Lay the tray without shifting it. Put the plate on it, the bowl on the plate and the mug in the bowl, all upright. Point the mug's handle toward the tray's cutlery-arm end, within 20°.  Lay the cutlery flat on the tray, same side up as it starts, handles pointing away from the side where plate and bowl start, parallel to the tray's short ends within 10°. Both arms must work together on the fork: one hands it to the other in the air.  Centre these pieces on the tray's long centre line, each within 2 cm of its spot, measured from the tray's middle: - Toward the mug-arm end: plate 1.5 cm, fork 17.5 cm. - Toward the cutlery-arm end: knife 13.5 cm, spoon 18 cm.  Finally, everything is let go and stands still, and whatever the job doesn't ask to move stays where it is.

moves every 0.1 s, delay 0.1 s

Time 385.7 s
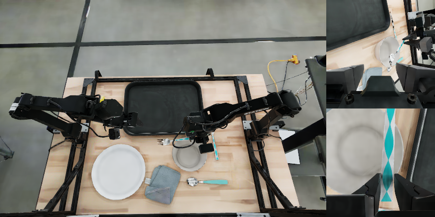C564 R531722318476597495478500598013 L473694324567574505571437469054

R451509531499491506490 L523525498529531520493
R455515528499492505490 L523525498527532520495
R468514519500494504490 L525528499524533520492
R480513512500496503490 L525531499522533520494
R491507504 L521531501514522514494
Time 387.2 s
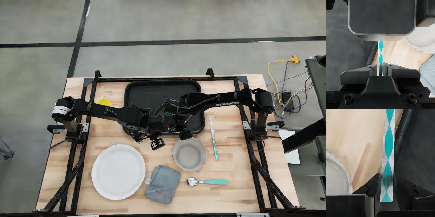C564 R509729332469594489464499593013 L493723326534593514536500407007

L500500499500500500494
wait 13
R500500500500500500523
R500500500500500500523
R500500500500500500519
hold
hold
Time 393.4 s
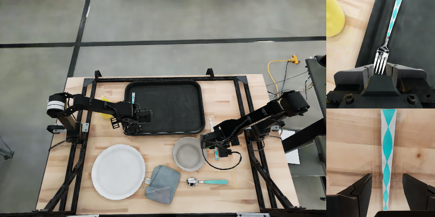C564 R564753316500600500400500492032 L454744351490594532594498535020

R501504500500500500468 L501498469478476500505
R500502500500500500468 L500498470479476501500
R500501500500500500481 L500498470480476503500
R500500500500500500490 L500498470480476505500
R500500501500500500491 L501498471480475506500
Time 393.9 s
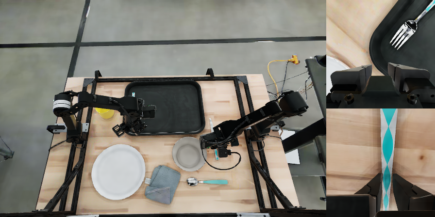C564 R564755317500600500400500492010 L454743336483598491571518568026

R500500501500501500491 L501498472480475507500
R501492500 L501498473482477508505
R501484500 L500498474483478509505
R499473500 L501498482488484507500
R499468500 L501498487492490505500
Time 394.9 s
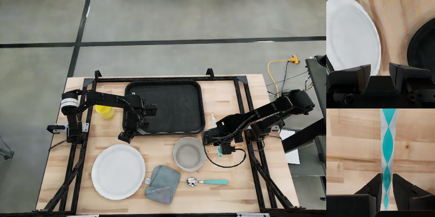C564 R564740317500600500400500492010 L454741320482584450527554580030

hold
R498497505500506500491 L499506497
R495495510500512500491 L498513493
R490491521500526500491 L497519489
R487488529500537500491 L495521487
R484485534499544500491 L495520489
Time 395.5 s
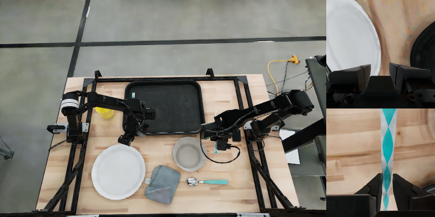C564 R561737322500600500402500517010 L453747317482585450528553580030

R483485535499546500491 L497516490
R483487536500547500491 L498511493
R484488536500547500491 L499508495
R484490537499547500491 L499504498500500500470
R484491537499548501491 L500502499500500500470
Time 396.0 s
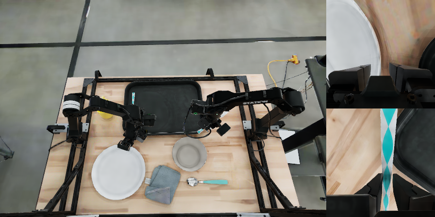C564 R553731340501600500445500583010 L452753313482585450528553580024

R483494536500547501491 L500500500500500500483
R483496536500547500491 L500501501500500500495
R483499536499547500491 L500501500500500500494
R484500537499547501491 L500501501500500500494
R484504537499547501491 L499491500
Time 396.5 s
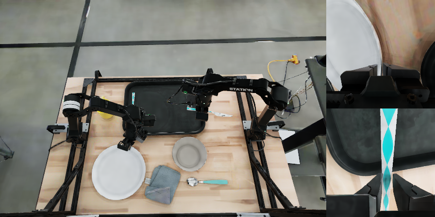C564 R545729358500600500525500597010 L452753313482584449527554580006

R483508536499547500491 L500481500
R483511536499547500491 L501464500
R482513536500547501491 L500452499
R483516537500547501491 L500458499
R483519537499547501491 L499469499
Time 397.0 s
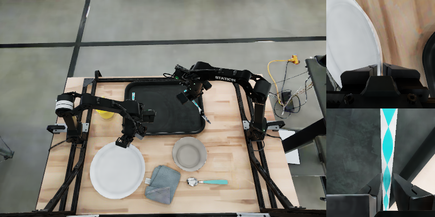C564 R535736378500600500592500540010 L452737314482585450528553580006

R487529528499536501491 L499485499
R491538519500525501491 L500494499
R495535509500511500491
R498528503500503500491
R499516501
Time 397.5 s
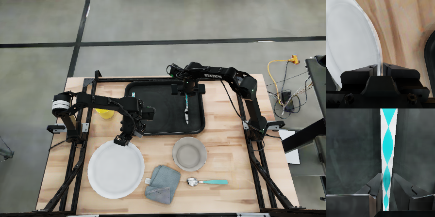C564 R531750386500600501600500502010 L452733314483585450528553580006

R500510500
R499503500500500500514
R500501500500500500513
R501500501500500500511
hold
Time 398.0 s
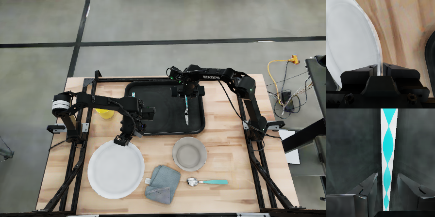C564 R531754386500600501600500503021 L452733314483585450528553580006

hold
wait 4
R499494500 L500501508500496500494
R500489500 L501500518500492500494
R500478497500499500500 L502499536500484500495
R501470494499498501500 L503498549500478500495
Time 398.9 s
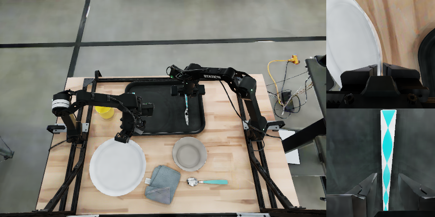C564 R531751386500600501600500503022 L453733319487585449521553582006

R502472480498491503500 L503499556500473501494
R504480467497484505500 L504498557500472500494
R504488459497480506505 L504498555500471500495
R505491458496480506505 L504498552500471500495
R505494458496481506505 L505498548500471500494
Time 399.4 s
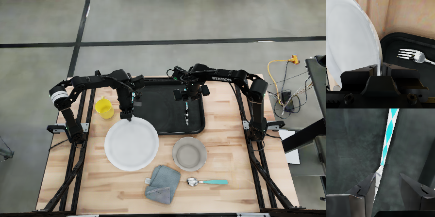C564 R533740372494600495597507524025 L454732346511585448481553583006

R506494458496481506500 L506498545500471499494
R505494458496480507500 L508498542500471499495
R506494458496480506500 L509498541500471499495
R505494458497480506505 L511497537499471500495
R505494457497480507505 L513497536499471500495
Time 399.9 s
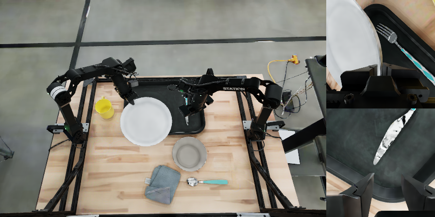C564 R536736351486598484581520554030 L457732367535585461443553563006

R506494457496480507505 L516498533500471499494
R506493457496480507500 L517499531500471499494
R506494460496481506500 L515514524500477499494
R504494462496482507500 L512528518500484500494
R504495473497487505500 L507536508500493500494
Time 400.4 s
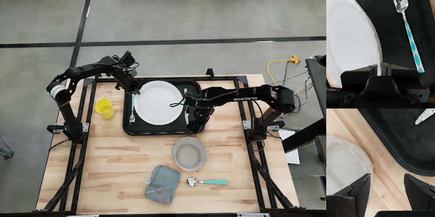C564 R539733330482594472556533576035 L465735382549585480421553530006

R503497481499491503500 L503535503
R501499492500496501500 L501527501
R500500497 L500521501
L501513500
L500510500
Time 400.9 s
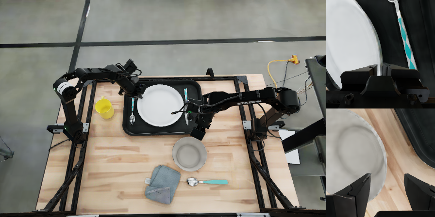C564 R539732324482593468546536581035 L466749383550585482420553527006

L500504500500500500517
L500502500500500500517
L500500501501500500514
hold
hold
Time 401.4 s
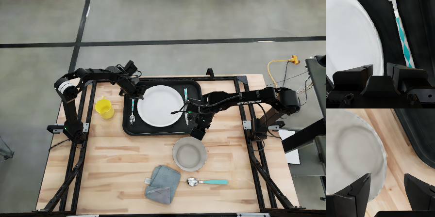C564 R539732324482593468546536581035 L466751383550585482420553527022

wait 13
R498506498 L497495501
R497513496 L494491501
R496520492 L485480503500498502500
R496523491 L479473502500497504500
R496521493 L471472495500492512500
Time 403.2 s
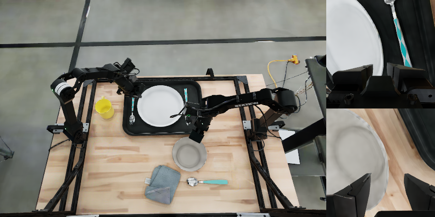C564 R538738322482593468545536581035 L462745384549585483419552527022

R497517494 L465476489501487518500
R497512496 L462479484505483522508
R499509497 L461482482507481522508
R499504499500501500465 L462483480509481520509
R500502500499501500465 L461483480511481519505
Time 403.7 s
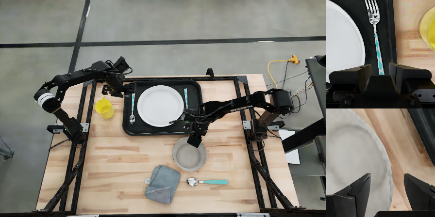C564 R537744319482593468545536581029 L445733377522598498403522508030

R500501500500500500478 L463484481514482516506
R500501500500500500495 L465484483515483514500
R500500499500500500495 L474489488512487509500
R501500499500500500495 L482492491509492506500
R501491500 L491497496504496502500
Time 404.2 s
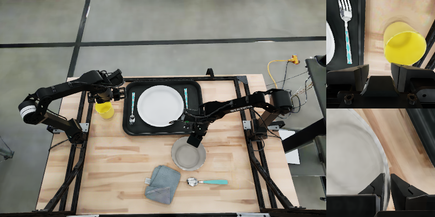C564 R537745320482593469546536581005 L430726369495597523401499483036

R500484500 L497499499
R499473500
R500467499
R500470500
R500476500
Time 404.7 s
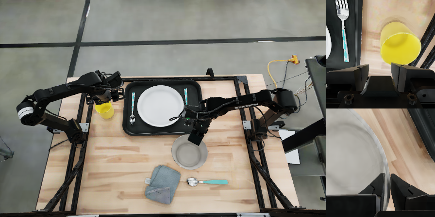C564 R537734320482593469546536581005 L428725368494597525402499481036

R500487500
R500496500
hold
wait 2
R497499507500504500495 L500507500
R495499514500507500495 L501514500
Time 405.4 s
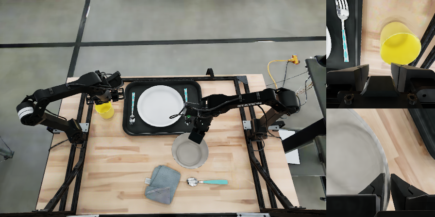C564 R537730320481593469546536581005 L428726368494597524402499481036

R490498530499515500495 L500521501
R485497541500520501495 L500525500
R482497548500525501495 L500523500
R481497550500527500495 L500519500
R478496549500527500495 L500513501
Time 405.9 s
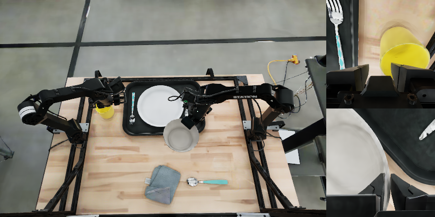C564 R530729337472593476569537562005 L428736368494597525402499481036

R477496549500527500495 L500509500
R476496547500526500495 L499504500500500501463
R475496548500527500495 L500502500500500501463
R474498547500527501495 L501500500500500500477
R473499546500526501495
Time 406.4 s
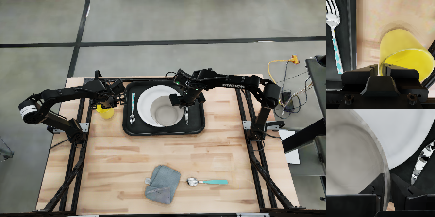C564 R518728361465593491590537524005 L428739368493597525402498481005

R478515534500519500495
R484529523500513500495
R493533510500506500495 L499492500
R498528504 L500482500
R499518501 L500469500
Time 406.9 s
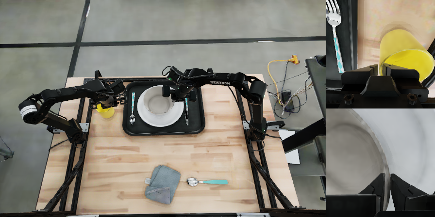C564 R510738373463593500593537501005 L428737368493597525402498481005

R500511500 L499461500
R500503501500500500518 L500465501
R500500500500500500518 L500473499
R500500500500500500514 L500487499
L500495500
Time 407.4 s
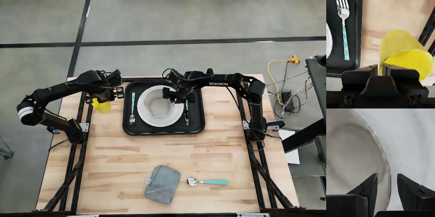C564 R510742374463593500593537501021 L428722368493597524402498481005

hold
hold
R502495501 L507499500500507500496
R504490500 L515497499500512500496
R509480497500499500500 L532494497501525500496
R514473492500497499500 L544492495501534499496
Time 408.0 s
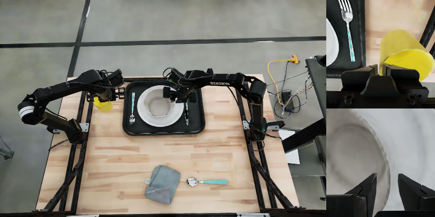C564 R512739373463593500593537501022 L432721368496597525400498493005

R517478473502488497505 L552490494501541500496
R519489454503481495505 L554490495501543500496
R519498442503476494508 L555490494501544500496
R519502441504475494506 L556489494501544500496
R518503439504473494508 L555489493501544501496
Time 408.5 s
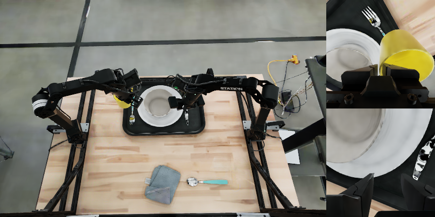C564 R520732355470595494591531527030 L458717366515597521421499561005

R518503438504473494505 L555490493501544501496
R518503438504474494507 L555492493501543500496
R519503439505474495505 L554494493501543500496
R519503440505473495508 L541512495501533500496
R519504439505473495506 L529528498501523500496
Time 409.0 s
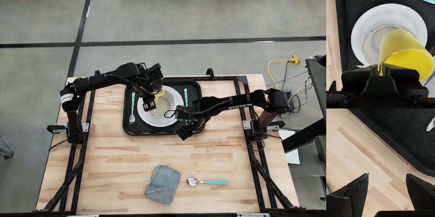C564 R530733324483598490571519568041 L485714363525597505483499599005

R518502439506473496508 L514540500500510500496
R519503439506474496505 L505543500500503500496
R518503439506473496507 L501534500
R518502439506473496505 L501524500
R517502442506474497507 L501515501
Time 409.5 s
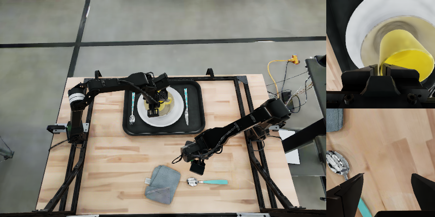C564 R539734293495600494532507594052 L490732363525597501497499600005

R517502446505476497505 L500510501
R512501461504483498500 L501504500500500500519
R508501474503488499500 L500500500500500500519
R503501489502494499500 L500499500500500500514
R501501496
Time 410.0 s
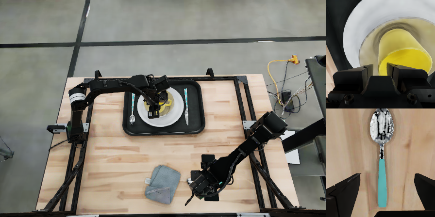C564 R546735272500600500500500600058 L490735363526597501497499600022

hold
hold
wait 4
R500504500 L501493500
R500509500 L500488499
R502520500500500500484 L496476498501500498500
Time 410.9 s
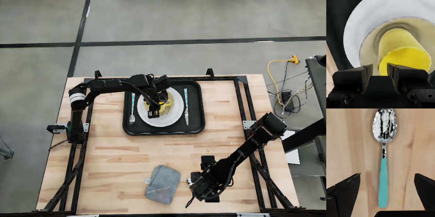C564 R545736272500600500500500600058 L490733363525597501497499600022

R503527499500500500484 L491468497
R502531499500500500480 L478471493502500495513
R502532499500500500488 L466478490504500492513
R501527500500500500493 L460485488505500490518
R501521500 L458488488505500490512
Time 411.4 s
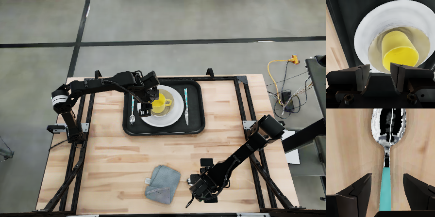C564 R546750272500600500499500600033 L480721359534594505497495600036

R500514500 L458490488505499489517
R500509500 L457491488505499490512
R500505500500500500468 L457491488505499490517
R500502500500500500468 L457491488505499490512
R501501500500500500481 L459491488505499490516
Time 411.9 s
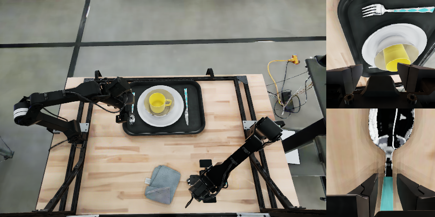C564 R546755272500600500499500600015 L459715353550585514494487599063

R500500500500500500490 L462490489505499490511
R501500501500500500490 L472493492504500493510
R500500500500500500490 L481495494502500496505
R500492501 L491499497
R500483500 L496501500
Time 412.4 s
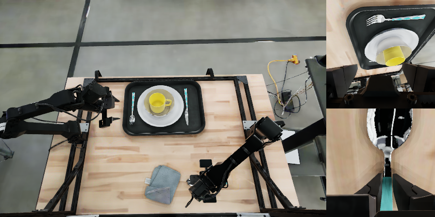C564 R546755272499600500499500600010 L445711349560578520491482598079

R501474500
R501468500
R500470500
R500476500
R500488500
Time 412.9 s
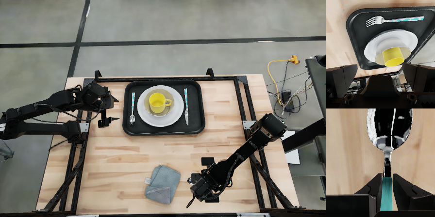C564 R547742272500600500500500600010 L444711349560578520490482598079

R499496500
hold
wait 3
R500500509500496500490
R499500518501492500490
R498500538501483501490
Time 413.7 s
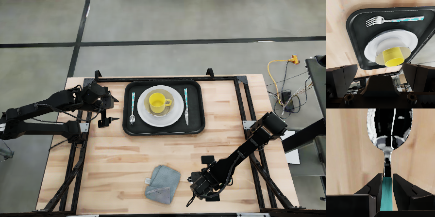C564 R546740274500600500496500600010 L444711349560578520491482598079

R498501552501476501490
R497500563501472501490
R497499565501470500490
R497499566501469500490
R497499567501469501490
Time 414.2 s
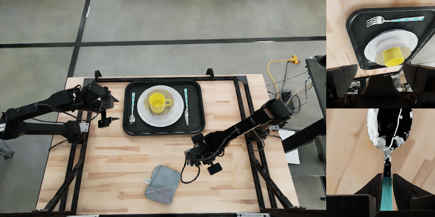C564 R544740306500600500449500586010 L444711349560578520491482598079

R498499567502470501490
R498499567502470500490
R498499566502469500490
R498499568501469500490
R497499567501469500490
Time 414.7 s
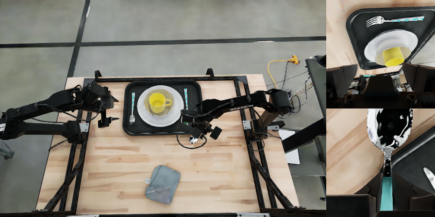C564 R543739336500600500415500553010 L444711349560578520491482598079

R498499566501470500490
R499500565502470500490
R498502564502471500490
R498518545501479499490
R498532527501487499490
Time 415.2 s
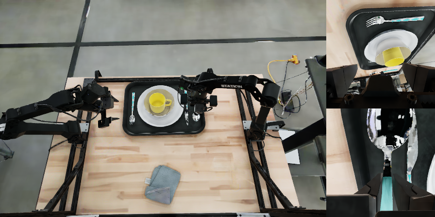C564 R542741368500600500400500505010 L444711349560578520491482598079

R499534510500494500490
R500526504
R500516500
R500510499
R500505500500501500514
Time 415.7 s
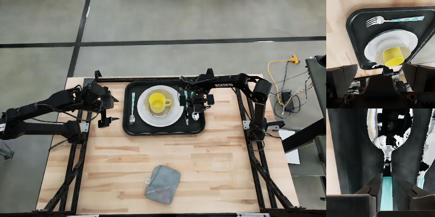C564 R541753373500600501400500497010 L444711349560578520491482598079

R500502500500501499513
R500499500500500500511
hold
hold
hold
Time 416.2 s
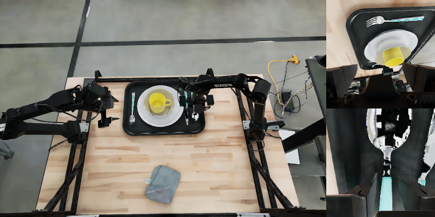C564 R541754373500600501400500498022 L444711349560578520491482598079

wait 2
R500495500
R500490500
R501478500500501501500
R502469498500502502500
R509461494504507508513
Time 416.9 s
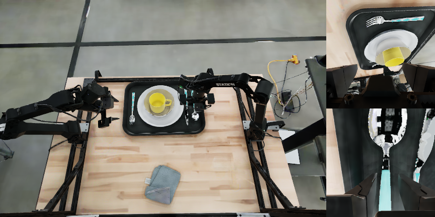C564 R541748373499600501400499498022 L444711349560578520491482598079

R516457491507512515513
R521459487508515520522
R522460487507516522515
R524461486506517523522
R524462486505517524515
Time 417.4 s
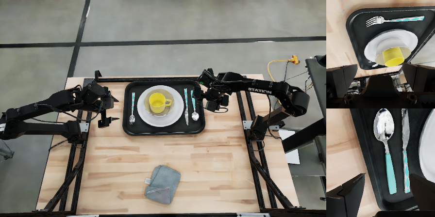C564 R551727368473595515406470518051 L444711349560578520491482598079

R523464486504515523521
R522466488503513522514
R516475491502509517512
R511484493501506511506
R505493497500503505500
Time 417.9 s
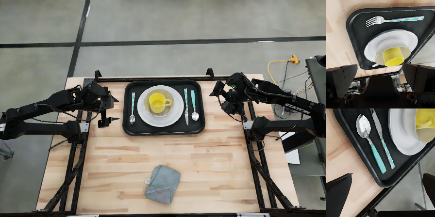C564 R561712362447579530429439534078 L444711349560578520491482598079

R502497499
hold
hold
hold
hold
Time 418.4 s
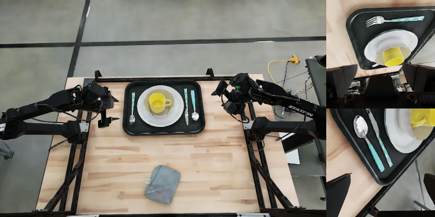C564 R562710362445578531431437536079 L444711349560578520491482598079

hold
hold
hold
hold
hold
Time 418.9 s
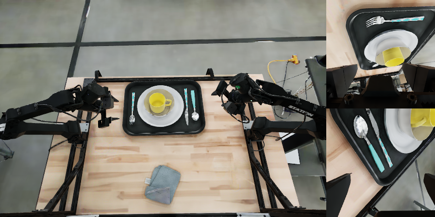C564 R562710362445578531431437536079 L444711349560578520491482598079

hold
hold
hold
hold
hold
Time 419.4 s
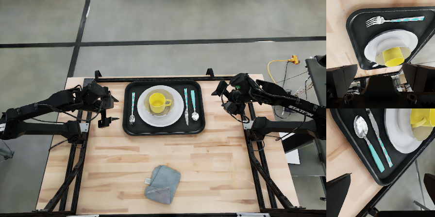C564 R562710362445578531431437536079 L444711349560578520491482598079

done
